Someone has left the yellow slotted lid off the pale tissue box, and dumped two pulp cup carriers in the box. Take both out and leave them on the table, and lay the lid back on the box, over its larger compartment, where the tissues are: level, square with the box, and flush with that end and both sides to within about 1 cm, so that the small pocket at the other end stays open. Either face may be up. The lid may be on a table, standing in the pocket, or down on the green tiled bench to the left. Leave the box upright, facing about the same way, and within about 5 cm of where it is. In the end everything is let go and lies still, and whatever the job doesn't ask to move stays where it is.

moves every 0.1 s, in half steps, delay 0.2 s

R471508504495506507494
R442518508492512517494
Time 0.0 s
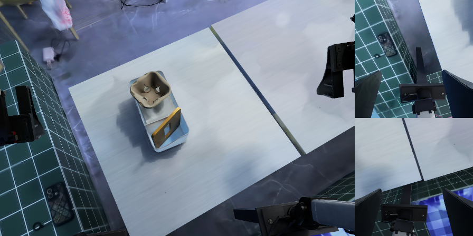C570 R590618313491587548598500518087 L418620286495589544599500513087

R442518508492512517500
R436522509489518521491
R428524512489520523491
R415528515486522526494
R411530514484524528491
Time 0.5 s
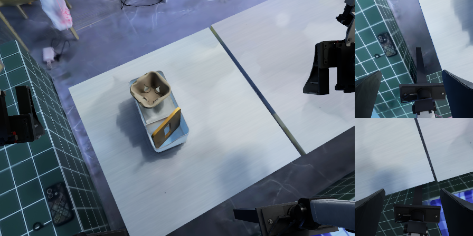C570 R581621314486588545599509513076 L418620286495589544599500513087

R410528512482526528491
R408526510482526528495
R408528512480526528491
R408528510478526527491
R408530510476526527494
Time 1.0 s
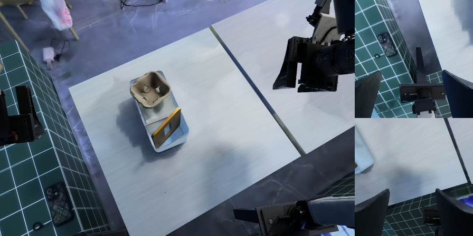C570 R564626317478590539597524499064 L418620286495589544599500513087

R406528509476526525491
R406526509476526525491
R406524509477524523495
R406520511477524523491
R403516513477526521491
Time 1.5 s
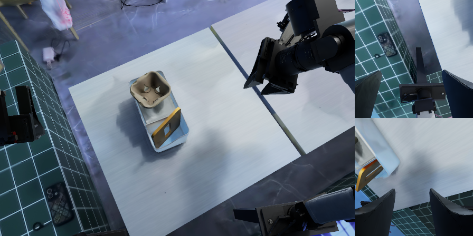C570 R547633319471591529592535482049 L418620286495589544599500513087

R405510517479526521494
R403508517479526521491
R403508517479526521491
R403508515479524521495
R403510513477524517500
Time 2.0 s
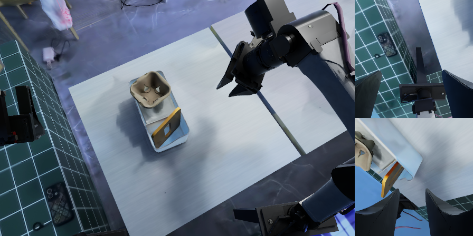C570 R532639321466592520585539465037 L418620286495589544599500513087

R403510515476526515500
R405512513474524513500
R410514510472524512500
R416512509474522511500
R425508506479520509500
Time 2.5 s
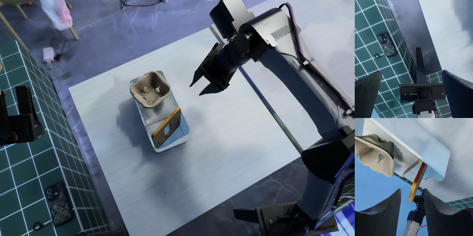C570 R512644325461592510575538446032 L418620286495589544599500513087

R435504505483518510500
R451500503487514508500
R464504501491510507500
R472510500493506505500
R474512498495502503500
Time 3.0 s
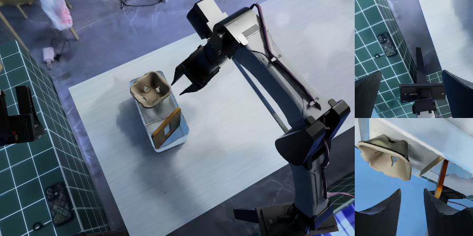C570 R501648326459591503567532433032 L418620286495589544599500513087

R476518497495502503500
R476520499
R478520495
R481520493494500501500
R483520494494500501500
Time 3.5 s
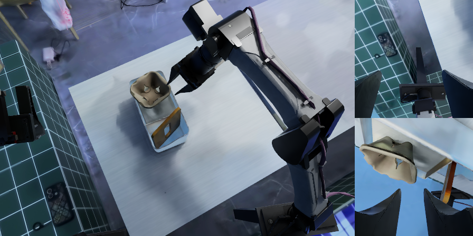C570 R498650327457590504564533431032 L418620286495589544599500513087

R485518494494500501500
R487514494
R489514492
R489514492
R491514493
